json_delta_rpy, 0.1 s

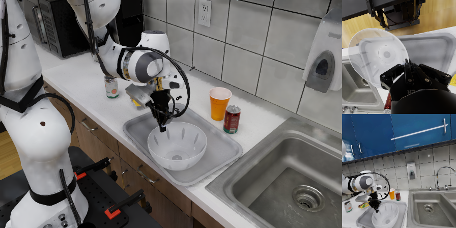R 404 9 77, -2 -10 -99, 18 98 -10, 6. Camera -140 -603 724, 56 59 -58, 72 -69 0

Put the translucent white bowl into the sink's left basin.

{"arm": {"position": {"x": 0.1, "y": 0.0, "z": 9.4}, "rotation": {"roll": 0.0, "pitch": 0.0, "yaw": 0.1}, "grip": 0.00}}
